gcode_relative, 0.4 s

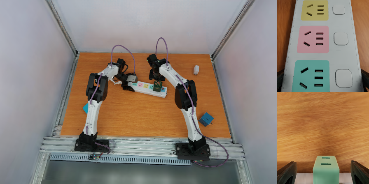R 476 -100 62, 28 -12 -95, -16 -98 7, 64. L 434 70 16, -13 -69 -71, -98 21 -2, 78. Camera -137 24 999, 47 1 -88, 4 -100 1

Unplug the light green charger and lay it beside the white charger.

T1 G91 G1 X-0.4 Y0.2 Z0.0 A0.0 B0.0 C0.0 S65.1
T2 G91 G1 X0.0 Y0.0 Z0.0 A0.0 B0.0 C0.0 S61.4
